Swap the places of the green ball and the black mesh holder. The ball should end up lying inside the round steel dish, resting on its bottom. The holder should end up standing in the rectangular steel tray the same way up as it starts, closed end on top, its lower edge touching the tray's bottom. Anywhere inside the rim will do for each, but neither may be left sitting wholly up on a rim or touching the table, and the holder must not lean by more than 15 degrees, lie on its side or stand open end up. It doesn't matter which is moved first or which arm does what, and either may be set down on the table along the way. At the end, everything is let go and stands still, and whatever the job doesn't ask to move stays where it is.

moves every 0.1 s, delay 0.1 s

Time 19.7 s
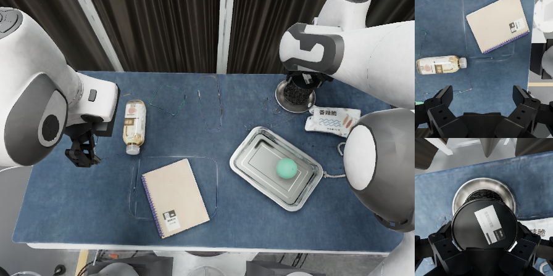C569 R572690371500600499596499471081e561567269 L439642305500600497495497400085e432555189

R477465464501536500490
R467470447501536500490
R461480432501535501490
R459487423501534501490
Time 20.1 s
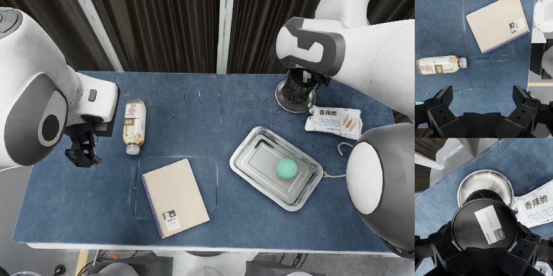C569 R565682364501600498578498437081e558561261 L439642305500600497495497400085e432555189

R461491422502533500490
R463492423502532500490
R464492425503532500490
R464492427503531501490
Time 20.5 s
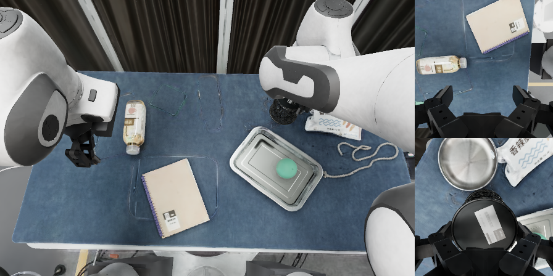C569 R552680344502600497551496414081e556554247 L439642305500600497495497400085e432555189

R464492429504530501490
R465492431504530501490
R469493439504531501490
R473493445504532501490
